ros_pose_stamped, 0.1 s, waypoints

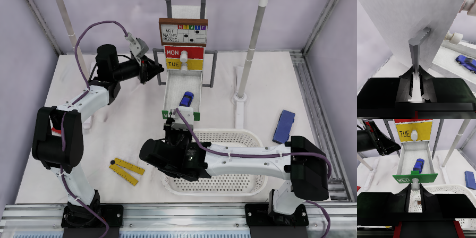R 238 7 233, 98 -9 -15, -10 -99 -5, 23. L 461 78 235, 47 -88 -10, -88 -47 -2, 12. Camera -175 0 944, 51 2 -86, 0 -100 -2
right_pose: {position: {x: 0.2377, y: 0.0068, z: 0.2327}, orientation: {x: 0.756, y: -0.055, z: 0.652, w: 0.012}}
right_gripper: {position: 0.0230}
left_pose: {position: {x: 0.4613, y: 0.0783, z: 0.2350}, orientation: {x: 0.633, y: -0.388, z: 0.577, w: 0.341}}
left_gripper: {position: 0.0122}

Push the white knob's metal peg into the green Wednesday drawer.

right_pose: {position: {x: 0.2250, y: 0.0012, z: 0.2252}, orientation: {x: 0.756, y: -0.026, z: 0.653, w: 0.030}}
right_gripper: {position: 0.0000}
left_pose: {position: {x: 0.4606, y: 0.0784, z: 0.2352}, orientation: {x: 0.632, y: -0.389, z: 0.576, w: 0.343}}
left_gripper: {position: 0.0000}
